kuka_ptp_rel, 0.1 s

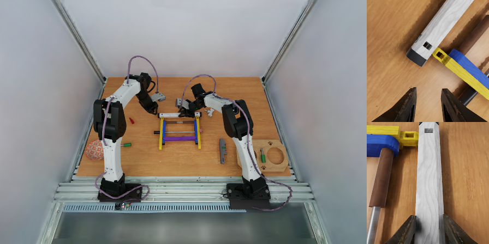R joints 25 140 105 -32 -41 -59, 441 23 25, -1 73 -68, 100 3 2, 26. L joints -12 128 109 -71 15 37, 418 171 80, -5 -26 -97, -75 -63 20, 26. Camera -107 4 858, 51 0 -86, 0 -100 0

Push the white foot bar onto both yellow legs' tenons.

R: PTP_REL {A1 0.08, A2 -0.28, A3 -0.30, A4 0.04, A5 0.16, A6 0.02}
R: GRIP(0.0)
L: GRIP(25.8)
